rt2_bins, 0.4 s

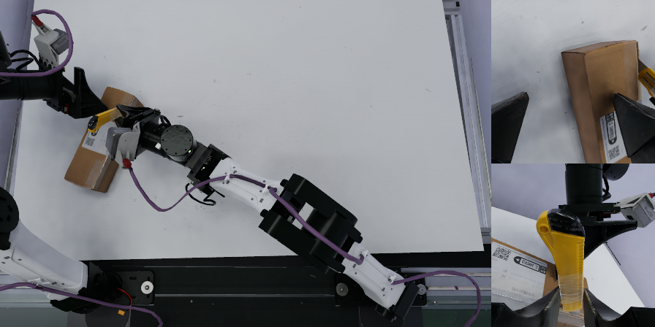R 371 272 111, 39 92 5, 75 -34 57, 22. L 423 354 70, 37 -58 -73, -47 -79 39, 95. Camera 144 0 749, 19 0 -98, 0 -100 0

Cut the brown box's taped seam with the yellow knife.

0 103 137 128 128 128 128 225 128 128 128 128 128 128 4
